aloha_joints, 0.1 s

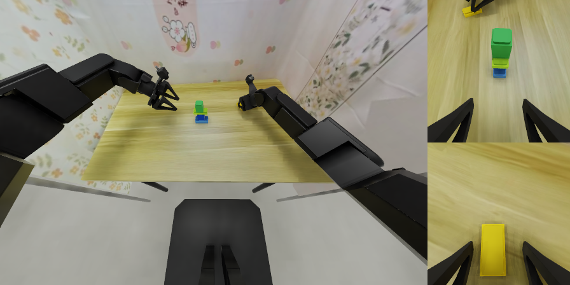R joints -41 22 44 -72 -41 -3 50, 714 -134 28, 60 30 -74, 45 -89 0, 59. L joints 66 -39 -68 56 49 -75 -19, 619 189 112, 0 -74 -67, -100 0 0, 59. Torso joints 100. Base. Camera 220 24 466, 50 0 -86, 0 -100 0
[1.144, -0.685, -1.187, 0.971, 0.857, -1.312, -0.335, 0.59, -0.721, 0.389, 0.760, -1.249, -0.723, -0.044, 0.881, 0.59, 0.100, 0.000, 0.000, 0.000]

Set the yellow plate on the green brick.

[1.144, -0.685, -1.187, 0.971, 0.857, -1.312, -0.335, 0.60, -0.721, 0.388, 0.761, -1.234, -0.723, -0.032, 0.868, 0.53, 0.100, 0.000, 0.000, 0.000]
